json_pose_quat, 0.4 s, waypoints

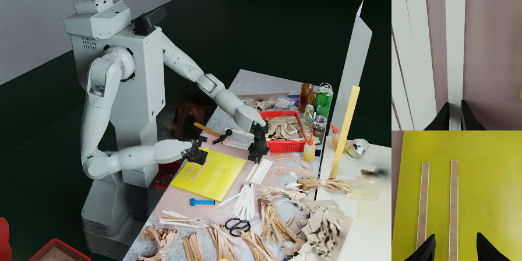R 383 -52 83, 7 59 -80, 99 -12 -1, 39. L 644 122 14, 1 0 -100, -99 14 -1, 11. Camera 884 -1516 1327, -28 78 -56, 94 34 0
{"right": {"position": [0.383, -0.052, 0.083], "rotation": [0.211, -0.711, -0.629, -0.233], "gripper": 0.039}, "left": {"position": [0.644, 0.122, 0.014], "rotation": [0.004, -0.656, 0.755, -0.002], "gripper": 0.011}}

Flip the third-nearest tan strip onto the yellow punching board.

{"right": {"position": [0.414, -0.067, 0.131], "rotation": [0.358, -0.634, -0.562, -0.392], "gripper": 0.040}, "left": {"position": [0.617, 0.083, 0.072], "rotation": [-0.154, -0.645, 0.736, -0.140], "gripper": 0.000}}
